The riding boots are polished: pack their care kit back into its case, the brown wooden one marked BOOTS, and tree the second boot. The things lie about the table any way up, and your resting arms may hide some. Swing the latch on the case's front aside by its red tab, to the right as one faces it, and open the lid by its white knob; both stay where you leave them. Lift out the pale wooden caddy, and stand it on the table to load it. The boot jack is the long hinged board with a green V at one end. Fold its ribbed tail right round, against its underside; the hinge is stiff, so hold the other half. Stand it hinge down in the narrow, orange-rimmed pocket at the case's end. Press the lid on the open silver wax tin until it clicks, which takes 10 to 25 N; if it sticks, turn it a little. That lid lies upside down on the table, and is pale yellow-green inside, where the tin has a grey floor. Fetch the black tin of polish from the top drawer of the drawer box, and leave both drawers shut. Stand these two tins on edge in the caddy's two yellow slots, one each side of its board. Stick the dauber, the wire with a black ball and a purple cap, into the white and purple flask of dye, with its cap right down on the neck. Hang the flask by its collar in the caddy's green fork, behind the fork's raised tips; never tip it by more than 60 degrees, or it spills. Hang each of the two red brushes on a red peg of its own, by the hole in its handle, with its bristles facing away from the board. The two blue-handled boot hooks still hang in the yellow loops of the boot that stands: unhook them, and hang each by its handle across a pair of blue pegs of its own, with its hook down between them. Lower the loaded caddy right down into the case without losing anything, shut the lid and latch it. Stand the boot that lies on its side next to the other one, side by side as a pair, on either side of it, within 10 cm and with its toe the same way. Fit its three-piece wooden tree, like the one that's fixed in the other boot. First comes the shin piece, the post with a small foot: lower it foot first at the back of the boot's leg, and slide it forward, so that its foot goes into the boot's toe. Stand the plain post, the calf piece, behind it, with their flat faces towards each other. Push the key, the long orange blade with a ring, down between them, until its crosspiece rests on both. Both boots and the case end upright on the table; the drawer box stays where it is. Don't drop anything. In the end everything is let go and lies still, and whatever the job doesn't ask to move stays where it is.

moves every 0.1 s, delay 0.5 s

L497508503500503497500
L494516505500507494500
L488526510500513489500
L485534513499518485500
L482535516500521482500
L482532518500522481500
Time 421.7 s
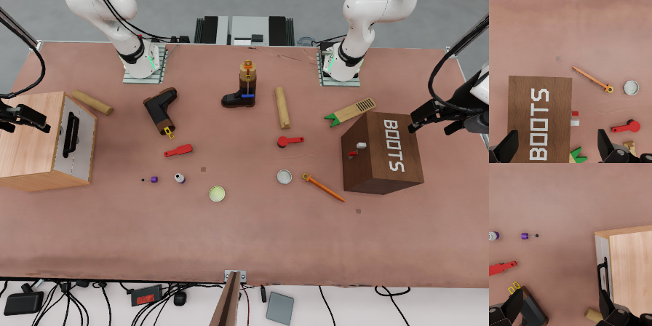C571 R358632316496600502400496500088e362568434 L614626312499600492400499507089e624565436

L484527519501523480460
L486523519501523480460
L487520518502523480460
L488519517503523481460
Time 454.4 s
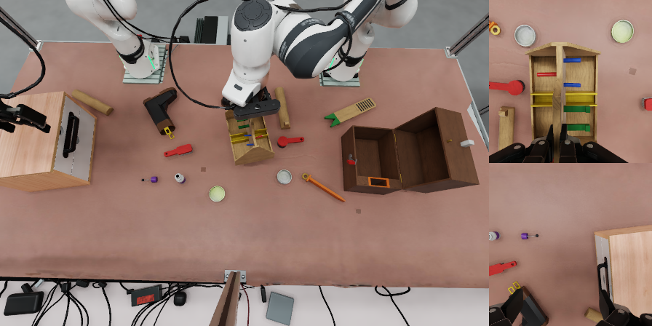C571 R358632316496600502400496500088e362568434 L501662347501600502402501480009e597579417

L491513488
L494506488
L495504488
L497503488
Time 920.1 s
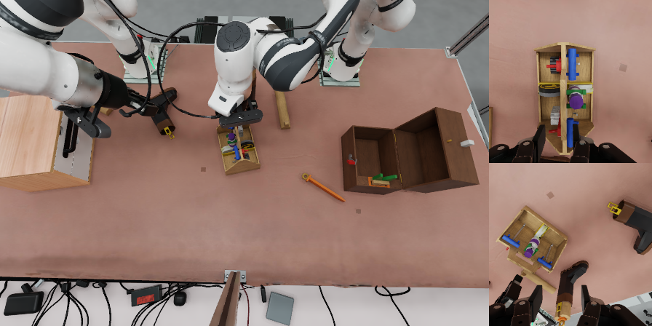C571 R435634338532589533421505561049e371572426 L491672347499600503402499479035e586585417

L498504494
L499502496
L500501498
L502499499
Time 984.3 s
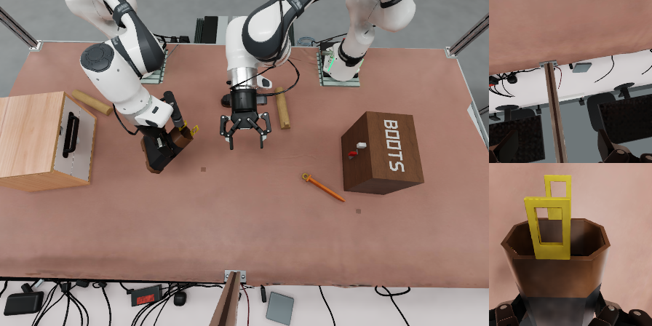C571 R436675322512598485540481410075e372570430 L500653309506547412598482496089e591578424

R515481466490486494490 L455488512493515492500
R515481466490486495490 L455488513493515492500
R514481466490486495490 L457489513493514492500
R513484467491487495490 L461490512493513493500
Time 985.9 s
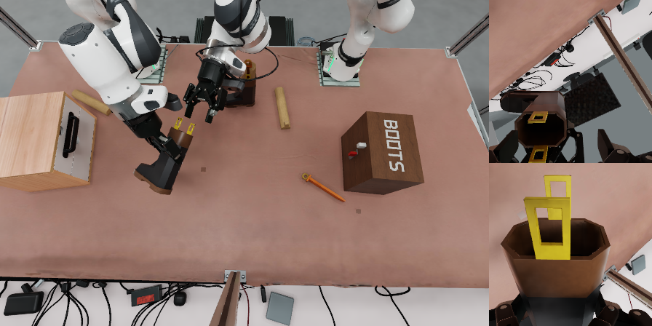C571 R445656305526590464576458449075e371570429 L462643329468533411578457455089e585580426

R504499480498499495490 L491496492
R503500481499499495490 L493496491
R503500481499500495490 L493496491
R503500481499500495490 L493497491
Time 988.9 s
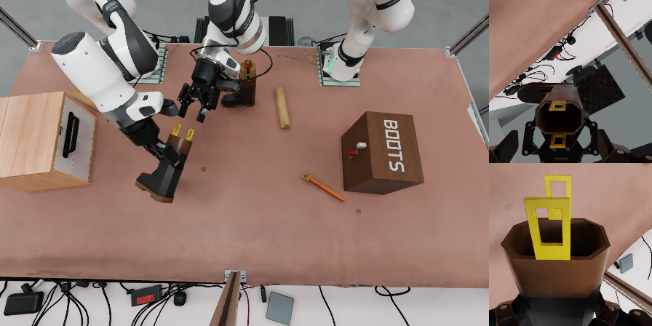C571 R447655298531587462576453454075e370572425 L456642329465530412575453454089e583582425

hold
hold
L495503490
L490507480
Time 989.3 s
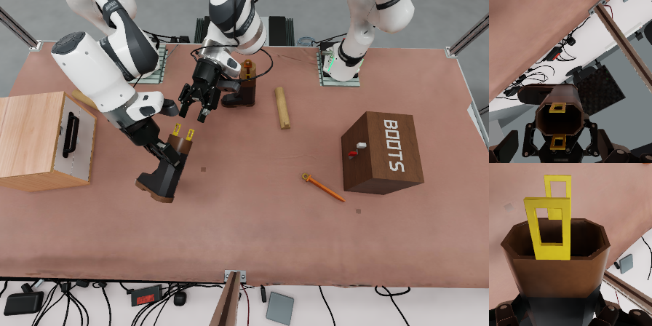C571 R447655298531587462576453454075e370572425 L457642329465531412575452454089e583582425

L486510472
L481512469
L477514470
L476514473
L479512478
L481510480
L483509482
L484509483502502500500
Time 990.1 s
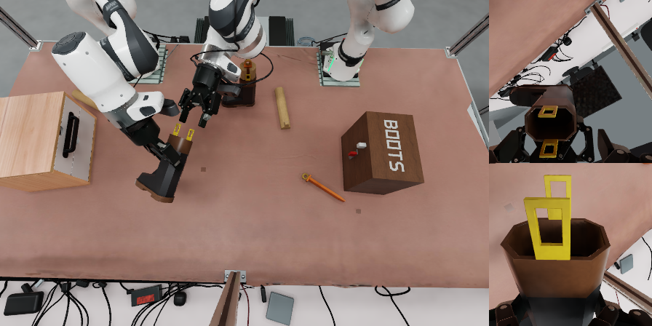C571 R447655299531587462576453454075e370572425 L457643324467530411576452456089e582584423

L485509483502502500500
L486510483503502500500
L487510483503502500500
L488510486503502500500
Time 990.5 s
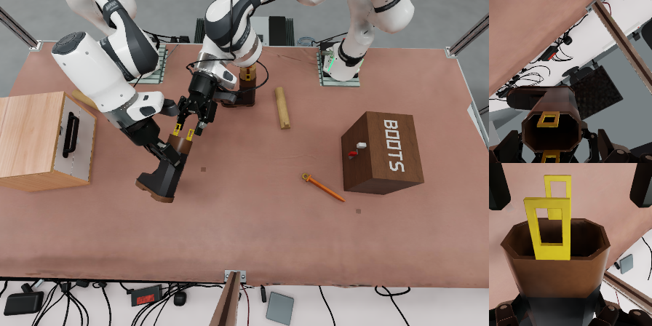C571 R447655298531587462576453454075e370572425 L454645319467530410576452456089e579588420

L489510488503502500500
L490509491503502500500
L491509492503502500500
L491508492503502500500
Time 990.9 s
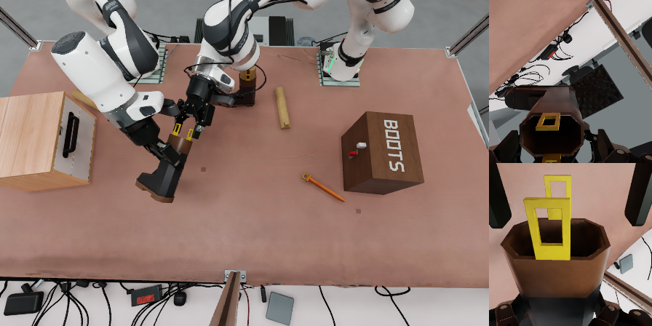C571 R447654298531587462576453454075e370572425 L453645316467529410576452456089e577590419

L492508492503501500500
L493508493
L494506495
L495503498
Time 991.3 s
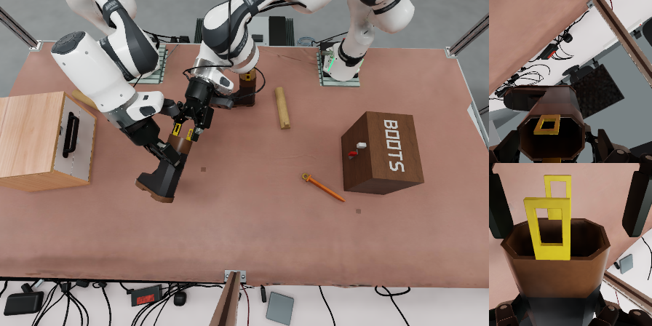C571 R447654298531587462576453454075e370572425 L452645315466529410576452456089e577592418

L497500500
L500498502
L501497502
L502498502
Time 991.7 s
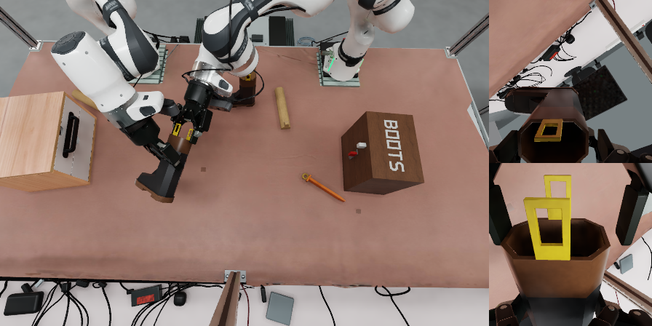C571 R447654298531587462576453454075e370572425 L451647314466531411575452455089e576593417

L503499501
L503499501
L503499501
L503499501
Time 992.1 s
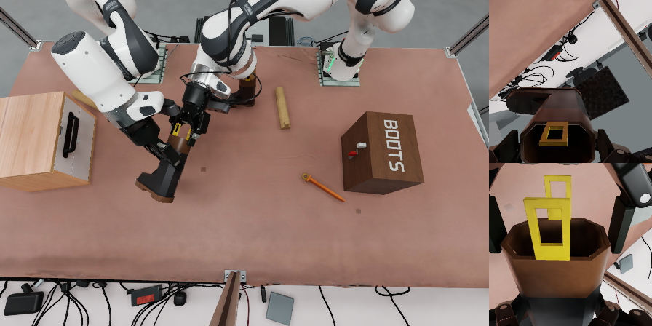C571 R447654298531587462576453454075e370572425 L449648313465532412575453454089e575595415

L503499501
L503499501
L503499501
L503499501
L503499501
L503500501
L503500501
L502500501
hold
L501500500500500500460
L501500499500500500460
L500500499500500500460
L500500499500500500460
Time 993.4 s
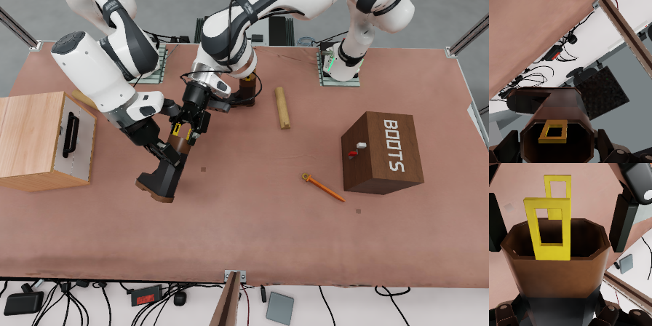C571 R447654298531587462576453454075e370572425 L450648313465532412575453454089e575595416

L500500499500500500460
L500500499500500500460
hold
hold
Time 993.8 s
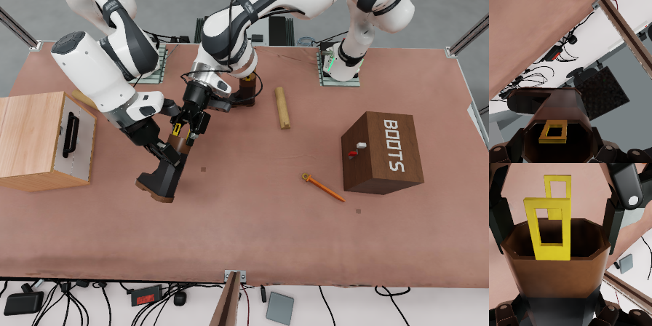C571 R447654298531587462576453454075e370572425 L450648313465532412575453454075e576594416

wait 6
R500501500500500500514
R500501500500500500513
R500501500500500501513
R500501500500500501509
R500502501 L497497501
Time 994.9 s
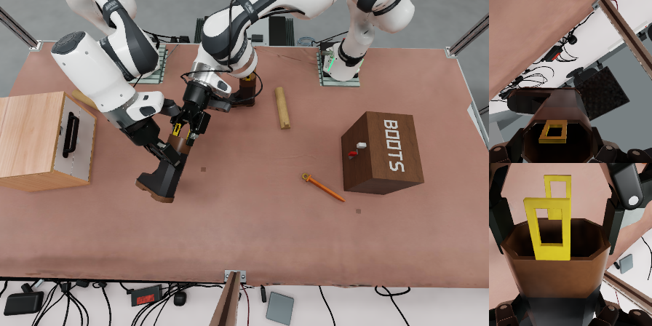C571 R447654298531587462576453454075e370572425 L450648313465532412575453454075e576594416

R499503501 L495495502
R498503500 L495495502
R498502500 L495495502
R498502500 L496495502
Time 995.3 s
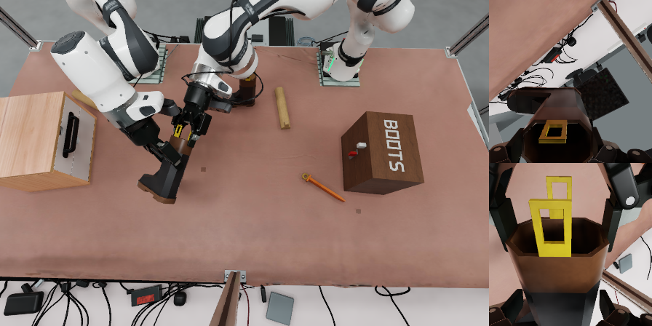C571 R447654298532587462575453454088e370572425 L451649313466532412575453454075e576594416

L497496501
L498498500
hold
hold
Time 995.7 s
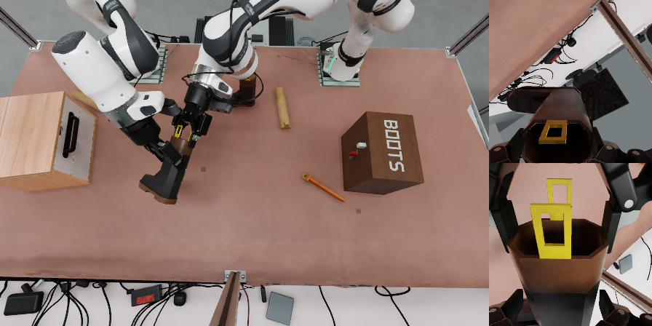C571 R447654298531587462576453454088e370572425 L451649313466532412575453454075e576594416

hold
hold
hold
hold
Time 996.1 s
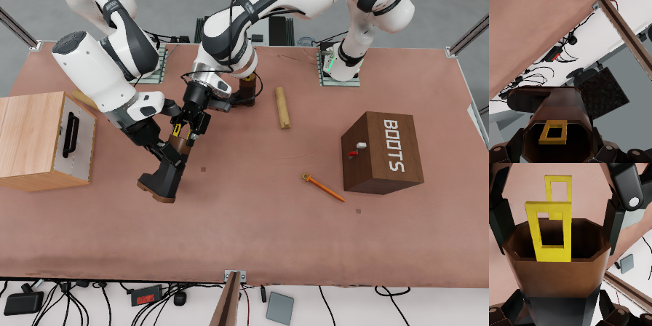C571 R447655298531587462576454454088e370572425 L450648313465532412575453453075e576594416

R497490504
R493479509
R488466515
R484455521
R483458522
R484462522 L505499501503498501490
R486469522 L511499503506496502490
R489481518 L521500507513491504490
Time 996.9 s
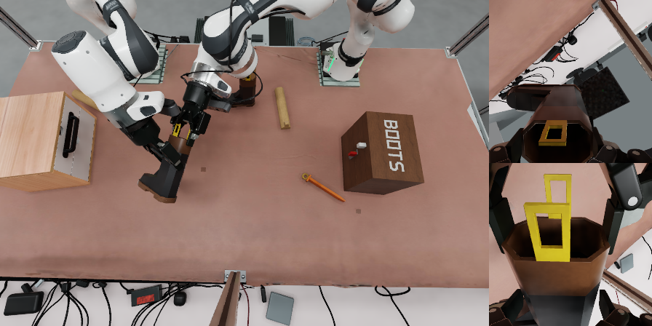C571 R447653298531587462576454454088e370572426 L450648313465532412575453453075e576594416

R491490514 L531501510518488505490
R493497512 L541505516522485505490
R495500511 L547508521523484504490
R495501510 L551514528525484503490
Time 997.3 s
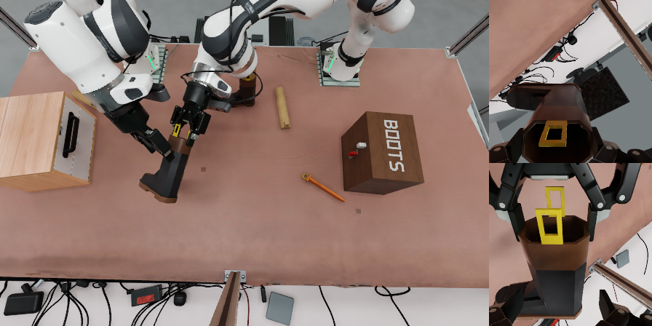C571 R443642301530587462575453453088e371569432 L450648313466532412575454453075e576594416

R495500510 L551518533525484502490
R495499509 L550521538525484502490
R496498507 L549523541525485501490
R498498505 L540518534519488500490
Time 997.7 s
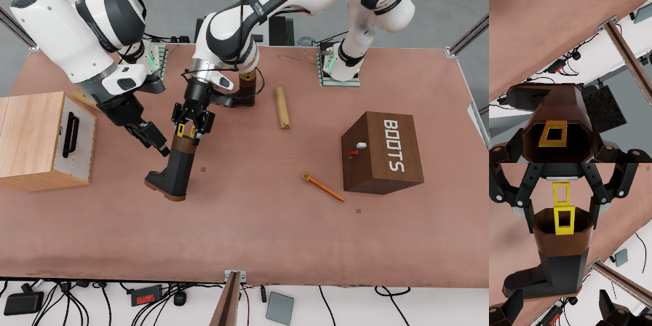C571 R442638303530587461575454453088e371568436 L453648314470542414581464454075e577592416

R500498502 L539518535518489500490
L539519537519489500490
R501500498 L535518535517490500490
R501501497 L536518539518490499490
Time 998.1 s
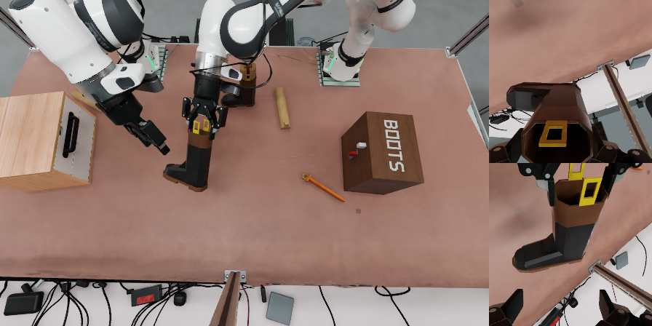C571 R441639305531587463576454454088e371567437 L465652322481562424590480461075e584586418

R501501497 L537518542518489500490
R501501497 L536517542518490499490
R502500497 L536517544518490499490
R502500497 L537518546518490499490
